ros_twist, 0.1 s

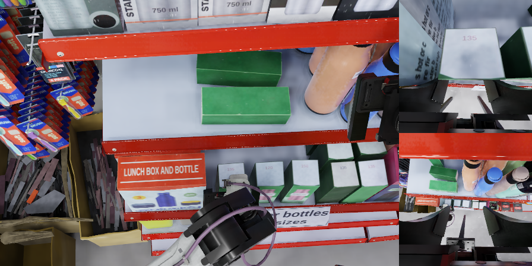R 274 -273 296, 83 1 -56, 0 -100 -1, 87. L 286 -70 -217, 90 -3 -43, -5 -100 -4, 87. Camera 18 32 884, 38 -4 -93, -11 -99 0

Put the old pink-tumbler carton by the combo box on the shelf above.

right_twist: {linear: {x: 0.000, y: 0.000, z: 0.000}, angular: {x: 0.00, y: 0.00, z: 0.00}}
right_gripper: {position: 0.087}
left_twist: {linear: {x: 0.000, y: 0.000, z: 0.000}, angular: {x: -0.01, y: 0.01, z: 0.04}}
left_gripper: {position: 0.087}
